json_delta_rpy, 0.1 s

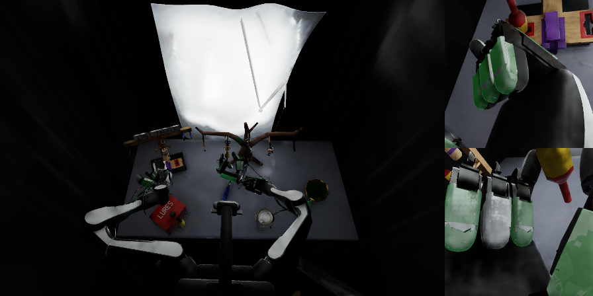R 564 2 146, 97 15 -18, 17 -98 7, 41, tips 39 105 68, 42 39 75, 23 75 5, 37 73 -8, 46 76 -27. L 407 411 196, 18 96 -19, 59 -26 -76, 60, tips 18 -114 84, 20 -28 87, 17 -74 18, 35 -74 8, 51 -73 -3. Camera -157 2 1291, 56 2 -83, 4 -100 0

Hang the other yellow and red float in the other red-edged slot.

{"right": {"grip": 0.37}, "left": {"grip": 0.59}}
